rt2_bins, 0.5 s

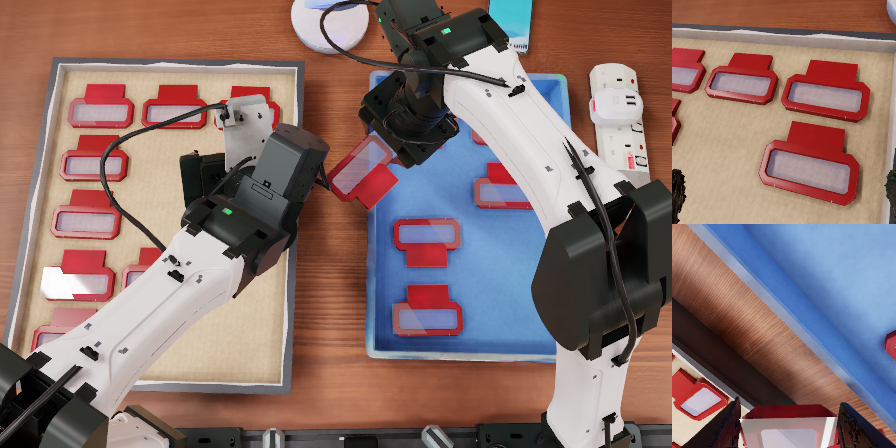R 382 -38 129, 4 28 -96, -72 -66 -22, 45. L 357 150 151, 71 30 -63, 21 -95 -22, 91. Camera 35 22 888, 30 0 -95, -1 -100 -1

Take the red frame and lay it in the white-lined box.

0 139 141 130 134 119 154 167 105 86 137 137 136 78 0
